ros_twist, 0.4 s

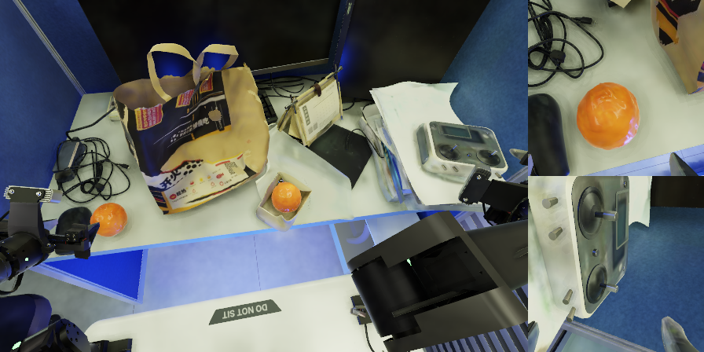R 170 -527 212, 84 -34 -42, 39 -15 91, 78. L 224 314 136, 72 -16 -68, -23 -97 -1, 86. Camera -33 -31 617, 55 -8 -83, -15 -99 0

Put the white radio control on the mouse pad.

right_twist: {linear: {x: 0.000, y: 0.000, z: 0.000}, angular: {x: 0.00, y: 0.00, z: 0.00}}
right_gripper: {position: 0.077}
left_twist: {linear: {x: -0.005, y: -0.001, z: 0.018}, angular: {x: 0.00, y: 0.00, z: 0.00}}
left_gripper: {position: 0.087}
